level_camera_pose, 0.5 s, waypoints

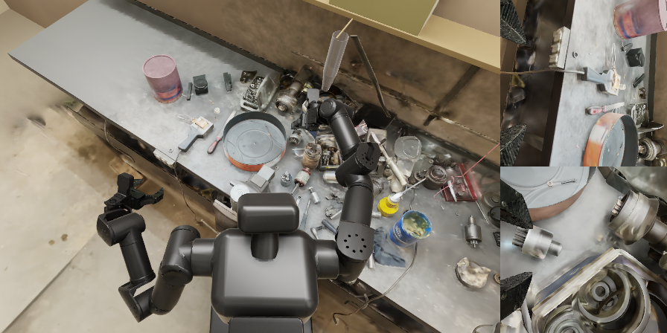R 224 1180 865, -4 92 39, 100 7 -7, 59. L -424 1151 575, 30 58 76, 92 2 -38, 95. Camera 1293, -2 87 49, 100 2 0
R556795466496592539600507493059 L394788394530558576592502462095

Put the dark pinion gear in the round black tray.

R558796469489587547585533458068
